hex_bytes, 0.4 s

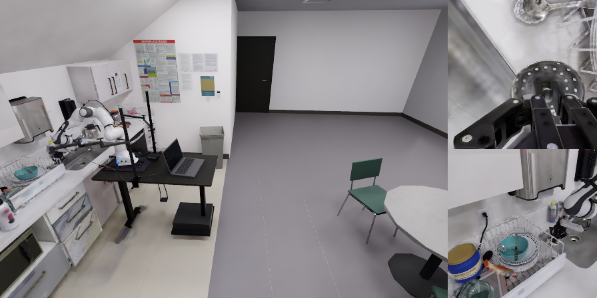R -1747 1165 1958, -16 89 -43, -59 -44 -68, 16. Camera 1231, 0 45 89, 100 0 0

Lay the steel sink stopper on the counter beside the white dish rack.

8067FF80E806808804FFF
